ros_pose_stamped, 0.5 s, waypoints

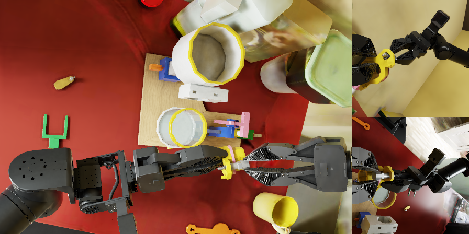R 406 -53 264, -25 63 -74, 88 47 10, 16. L 406 -14 224, 45 -83 32, -41 -51 -75, 10. Camera 366 336 868, 12 -35 -93, 28 -89 37
right_pose: {position: {x: 0.4061, y: -0.0534, z: 0.2638}, orientation: {x: -0.462, y: -0.809, z: -0.225, w: 0.286}}
right_gripper: {position: 0.0156}
left_pose: {position: {x: 0.4065, y: -0.0135, z: 0.2242}, orientation: {x: 0.318, y: -0.491, z: 0.809, w: 0.063}}
left_gripper: {position: 0.0101}

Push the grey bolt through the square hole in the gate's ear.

right_pose: {position: {x: 0.4040, y: -0.0482, z: 0.2632}, orientation: {x: -0.460, y: -0.810, z: -0.226, w: 0.286}}
right_gripper: {position: 0.0000}
left_pose: {position: {x: 0.4066, y: -0.0135, z: 0.2242}, orientation: {x: 0.318, y: -0.491, z: 0.809, w: 0.063}}
left_gripper: {position: 0.0000}
